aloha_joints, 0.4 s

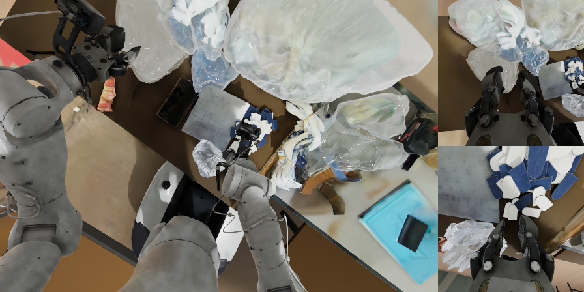R joints -76 -84 47 -95 -79 42 82, 311 -8 21, 18 13 -98, 5 -99 -12, 29. L joints 88 -75 -111 -117 58 -26 -65, 454 344 243, 77 -22 -60, -27 -96 1, 30. Camera 369 78 728, -8 -3 -100, 42 -91 0
[1.540, -1.315, -1.942, -2.035, 1.006, -0.445, -1.127, 0.25, -1.320, -1.468, 0.821, -1.651, -1.382, 0.725, 1.423, 0.24]

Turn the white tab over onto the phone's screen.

[1.540, -1.315, -1.942, -2.035, 1.006, -0.445, -1.127, 0.25, -1.344, -1.497, 0.855, -1.629, -1.406, 0.688, 1.404, 0.23]
